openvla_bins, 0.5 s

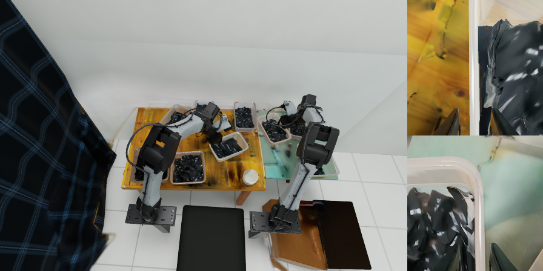R 416 -66 1127, -26 11 96, 94 -19 28, 25. L 74 18 1048, 45 37 81, 41 72 -56, 25. Camera 969, 1 -52 -86

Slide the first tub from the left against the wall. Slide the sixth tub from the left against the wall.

128 128 128 128 129 128 0 128 131 127 128 128 129 0
